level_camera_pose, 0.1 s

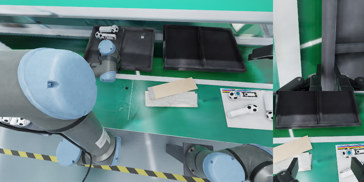R 405 345 243, 7 90 44, 99 -2 -12, 87. L -155 734 477, 3 97 26, 10 -26 96, 21. Camera 760, -5 93 37, 100 5 0
R601586311507590544599498488087 L461683369503597526510474596021

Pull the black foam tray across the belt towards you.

L461683369503597526510474596005
